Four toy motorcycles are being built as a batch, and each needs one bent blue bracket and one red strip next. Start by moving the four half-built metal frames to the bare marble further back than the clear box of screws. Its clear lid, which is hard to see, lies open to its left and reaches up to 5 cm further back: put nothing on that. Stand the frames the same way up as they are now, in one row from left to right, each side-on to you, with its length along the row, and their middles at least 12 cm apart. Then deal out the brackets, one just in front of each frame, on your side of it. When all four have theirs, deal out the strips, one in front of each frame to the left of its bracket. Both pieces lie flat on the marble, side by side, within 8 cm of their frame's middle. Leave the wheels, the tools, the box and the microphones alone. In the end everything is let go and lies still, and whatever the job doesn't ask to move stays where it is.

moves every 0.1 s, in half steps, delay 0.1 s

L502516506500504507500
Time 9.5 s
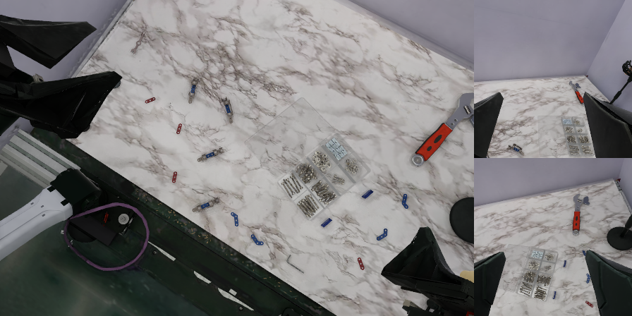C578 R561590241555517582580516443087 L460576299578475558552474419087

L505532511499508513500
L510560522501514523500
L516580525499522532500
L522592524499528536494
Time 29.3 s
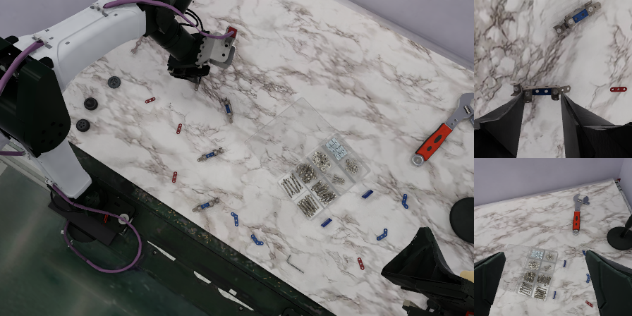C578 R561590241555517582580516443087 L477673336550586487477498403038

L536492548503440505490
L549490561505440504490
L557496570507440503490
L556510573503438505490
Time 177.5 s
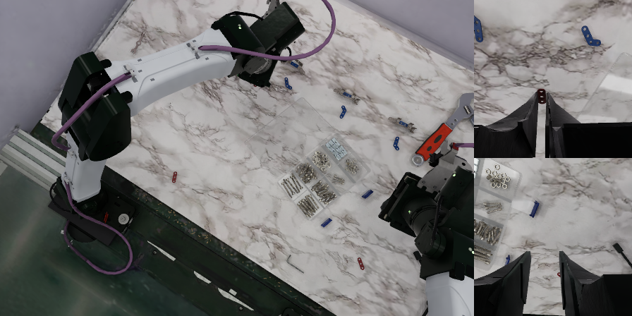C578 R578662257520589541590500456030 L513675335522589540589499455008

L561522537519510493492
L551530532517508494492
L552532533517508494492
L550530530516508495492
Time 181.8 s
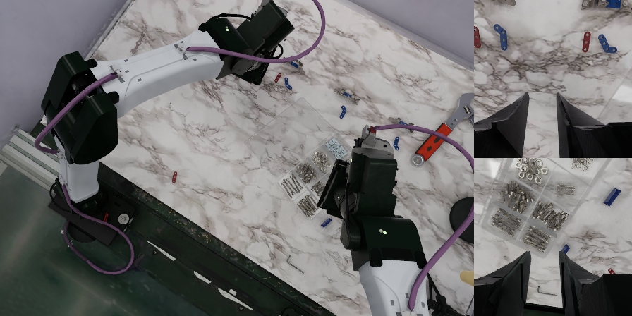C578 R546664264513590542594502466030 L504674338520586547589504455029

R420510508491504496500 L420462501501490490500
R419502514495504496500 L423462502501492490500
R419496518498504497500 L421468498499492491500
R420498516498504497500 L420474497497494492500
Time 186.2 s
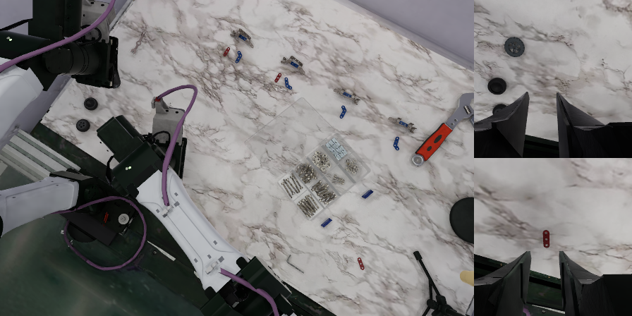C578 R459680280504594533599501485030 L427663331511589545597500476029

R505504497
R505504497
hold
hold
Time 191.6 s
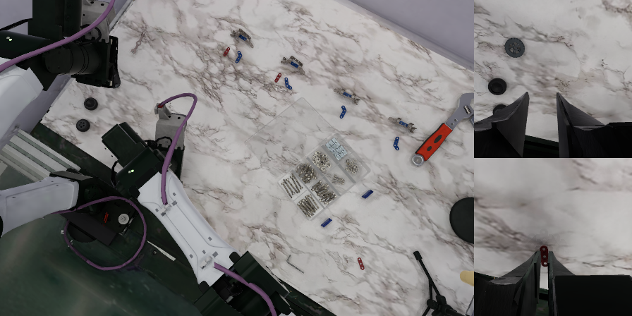C578 R459686279506594533599499483008 L427663331511589545597500476029

R503474493
R503480493
R501486497
R497486499
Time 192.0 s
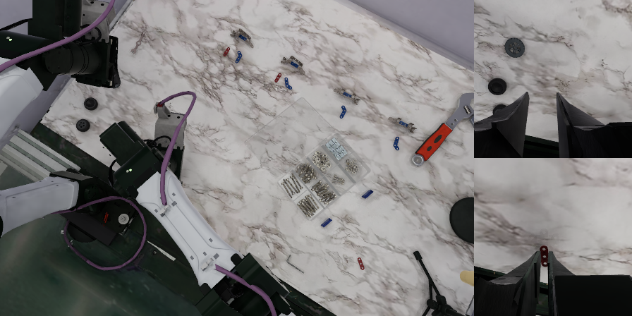C578 R459685278507595532599498483008 L427663331511589545597500476029

R497484502
R496486505
R496484505
R496486505
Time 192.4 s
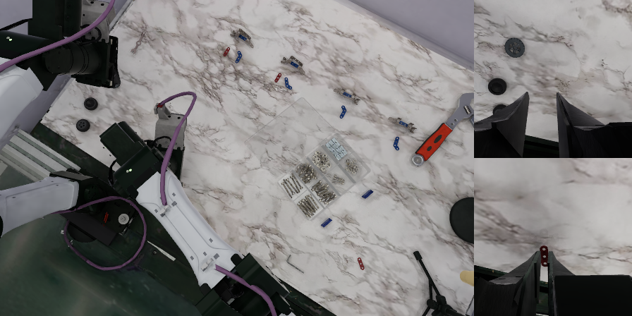C578 R459685278507595531599498483008 L427663331511589545597500476029

R498488504
R498492504
hold
R499504503
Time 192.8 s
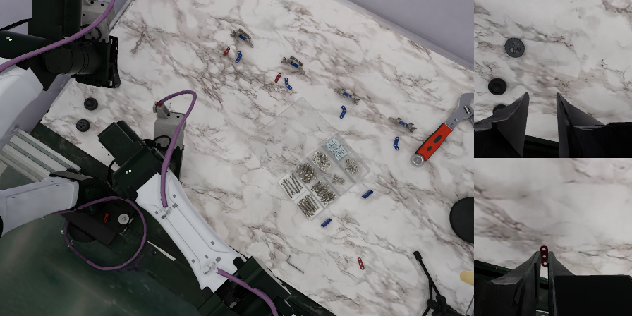C578 R459682278506594532599499483008 L427663331511589545597500476029

R499504503
R499504503
R499504503
R499504503
R499504503
R499504503
R499504503
R501506502
R500506500
R502506499
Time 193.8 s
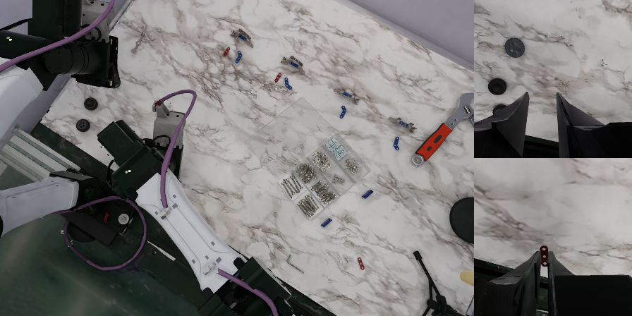C578 R459682279506594533599500483008 L427663331511589545597500476029

R504492500499502498493
R510474501501504497493
R531458511502508496493
R555452515503510493493
R581460519502512492493
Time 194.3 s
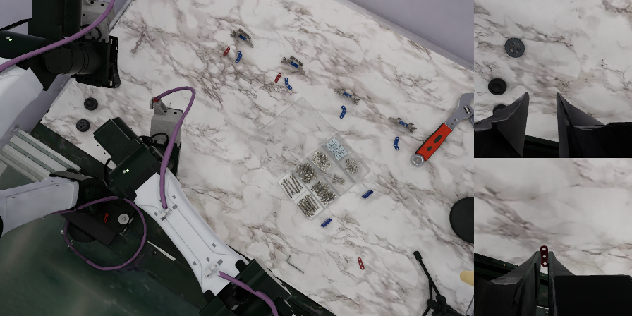C578 R458679280504594534599502483008 L427663331511589545597500476029

R600460531505514492493
R611470533506512491493
R610484534508510490493
R601496535508508490493
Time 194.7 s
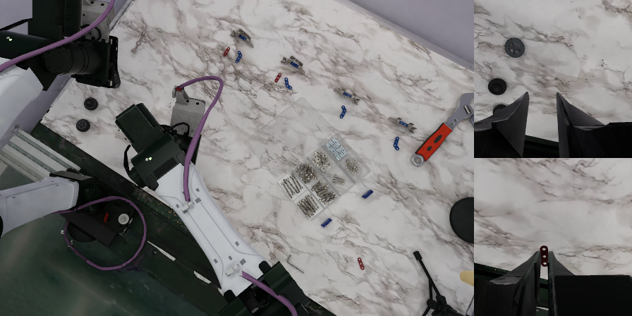C578 R470674284507593535597501476008 L427663331511589545597500476029

R595502537508506490493
R594500540509506492493
R597496540509506492493
R600492541510506494493
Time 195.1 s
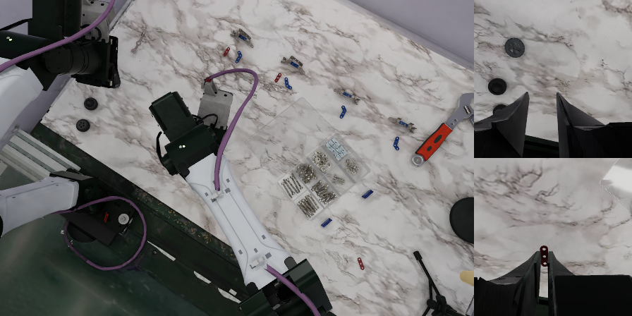C578 R483675289511593536596500472008 L427663331511589545597500476029

R598490542510506494493
R597494537509506492493
R596496536509506492493
R595498534509506492493
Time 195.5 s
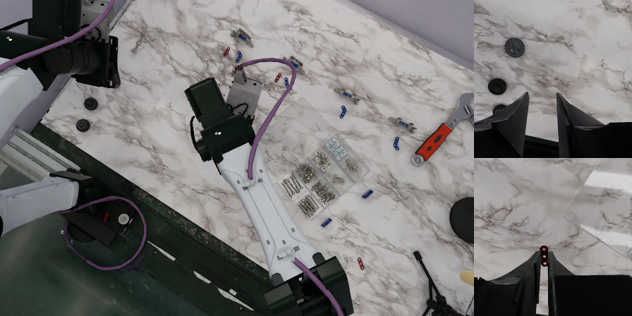C578 R496674296513591539595501468008 L427663331511589545597500476029

R597498533509506492493
R596494536509508492493
R596494536509508492493
R595494534507506493493
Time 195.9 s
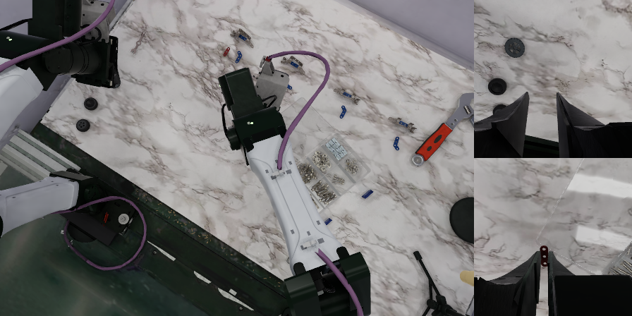C578 R509674302516590541593500463008 L427663331511589545597500476029

R595496534507506493493
R595498534507506493493
R594500535506506494493
R589502536506506494493
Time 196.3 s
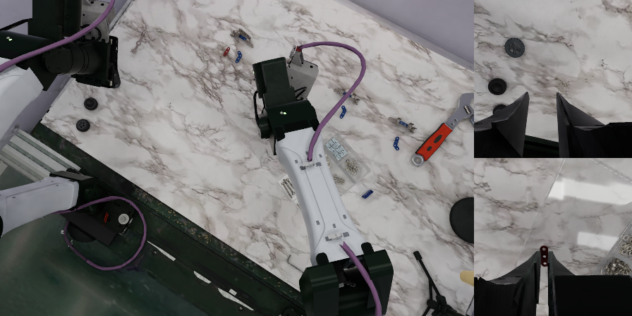C578 R523673307519588544591500459008 L427663331511589545597500476029

R589504538506506494493
R586508542507504496493
R587516544504504495493
R586526542502504496493
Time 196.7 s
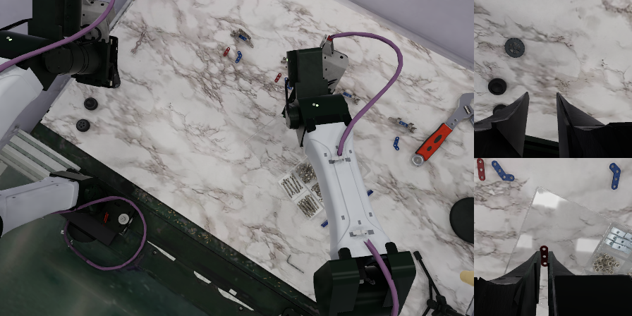C578 R536671312523585547589501455008 L427663331511589545597500476029

R586528542502504496493
R582532540502504496493
R581532538503504498493
R557530530
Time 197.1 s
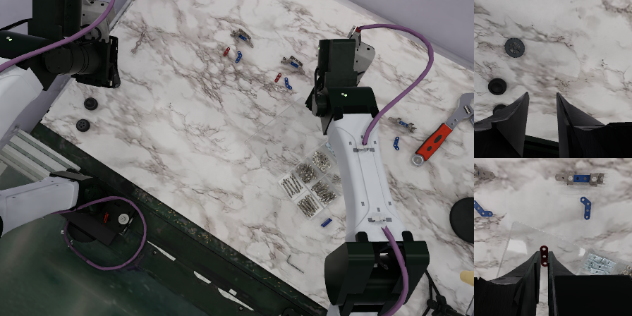C578 R549672318527584548587500451008 L427663331511589545597500476029

R544544524500502500493
R532552520
R527556521
R527552516500500500493
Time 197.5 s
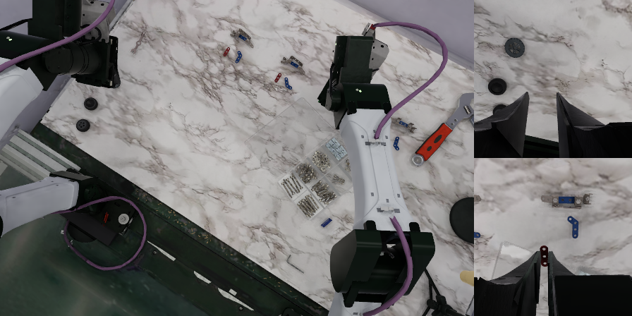C578 R556675321528583548586500449008 L427663331511589545597500476029

R523548514
R516542511
R512548507
R510554501
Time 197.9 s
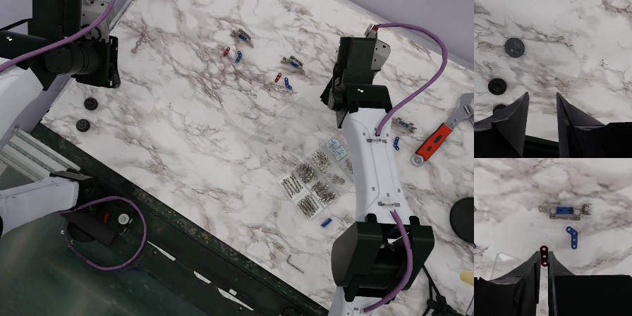C578 R558677324529581551586502449008 L427663331511589545597500476029

R510564494493498500493
R508568490491498501493
R509570487491500501493
R508562490491500501493
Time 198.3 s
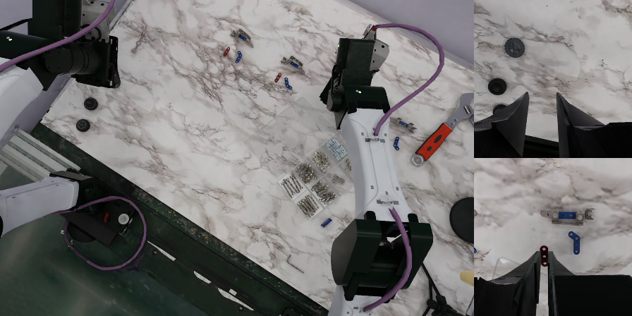C578 R558679324529581551586502449008 L427663331511589545597500476029

R510556489493500500493
R508550490493500500493
R508546490493500500493
R510544489493500500493
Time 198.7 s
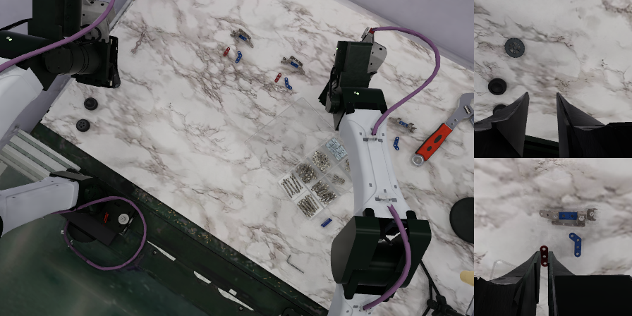C578 R558681324529581551586502449008 L427663331511589545597500476029

R510544489493500500493
R509542487493500500493
R506530491494500502493
R502512496
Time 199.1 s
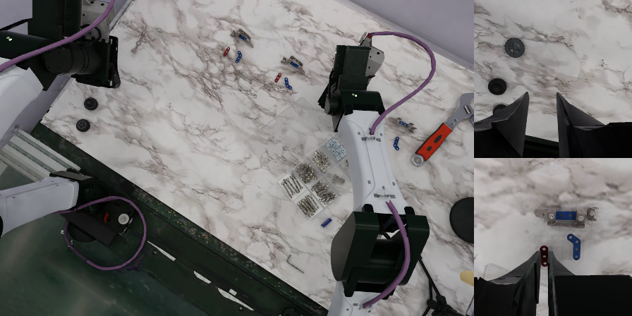C578 R559685323529583549586500449008 L427663331511589545597500476029

hold
R498490504
R498492504
R499490503
R498492501
R499492503
R499492503
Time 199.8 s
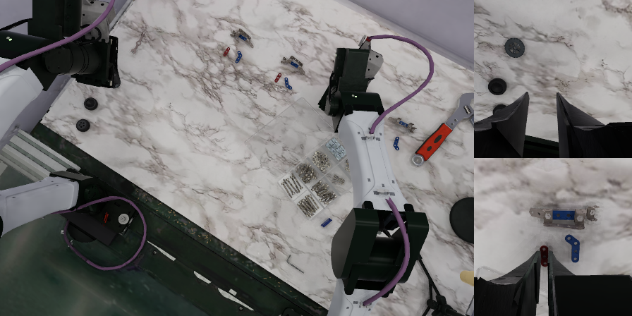C578 R559687322528583548586500449008 L427663331511589545597500476029

R499492503
R499492503
R499492503
R501492502502500499523
R499492503502500499523
R499492503502500499520
R501492502
R499492503
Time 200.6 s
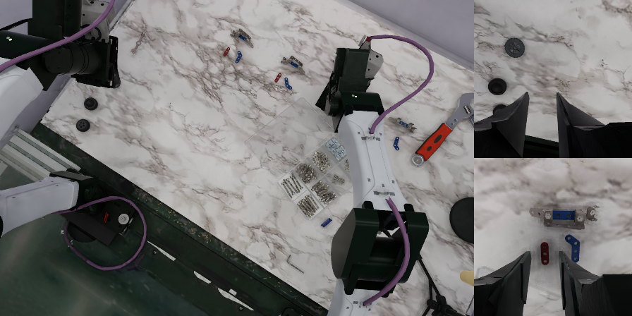C578 R559687322528583548586500449030 L427663331511589545597500476029

R498492501
R501492502
R500476500
R501458502500500500500
R501432490493492500500
R501410480488484500500
R503420448482476502500
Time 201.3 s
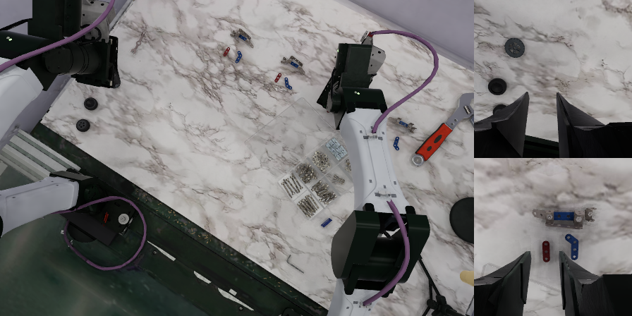C578 R559682324528583548587500451030 L427663331511589545597500476029

R504438417476474503500
R508464393474474504500
R507488384473476506500
R505510381473476506500
